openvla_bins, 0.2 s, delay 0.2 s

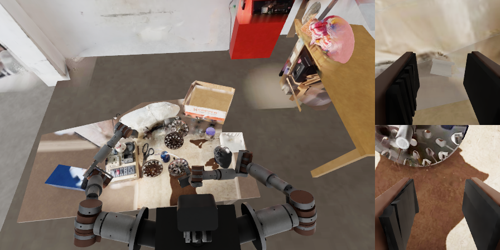R 5 321 1215, -14 11 98, 92 -36 18, 34. L -431 87 1450, -2 28 96, 100 9 0, 32. Camera 1336, -2 -48 -88

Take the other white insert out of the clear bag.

128 128 128 128 128 128 117 128 128 130 128 128 127 97
